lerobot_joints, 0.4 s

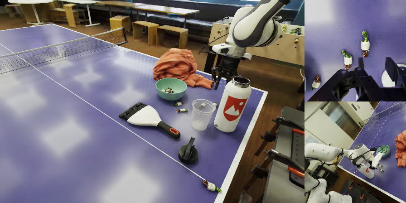R joints -38 22 16 -136 1 153 -110, 468 -158 102, 0 13 -99, -100 9 1, 40. Camera 328 588 506, 48 -65 -58, -79 -61 2
{"j1.pos": -38.0, "j2.pos": 21.8, "j3.pos": 15.9, "j4.pos": -135.6, "j5.pos": 1.3, "j6.pos": 153.3, "j7.pos": -110.3, "grip.pos": 46}

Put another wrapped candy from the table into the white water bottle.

{"j1.pos": -35.7, "j2.pos": 26.6, "j3.pos": 13.7, "j4.pos": -133.1, "j5.pos": -1.4, "j6.pos": 155.3, "j7.pos": -108.7, "grip.pos": 47}
